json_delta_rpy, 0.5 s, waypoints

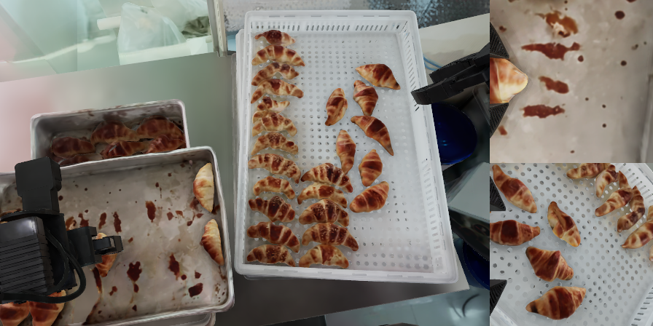R 496 -331 358, 23 40 -89, 61 -77 -19, 63. L 274 286 264, 15 3 -99, 17 -98 0, 41. Camera 165 36 921, 36 -3 -93, -10 -100 0

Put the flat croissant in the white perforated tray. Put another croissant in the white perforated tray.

{"right": {"position": {"x": 0.0, "y": 0.1, "z": 0.0}, "grip": 0.62}, "left": {"position": {"x": -1.0, "y": -7.7, "z": 49.0}, "rotation": {"roll": 0.0, "pitch": 0.1, "yaw": 0.0}, "grip": 0.37}}
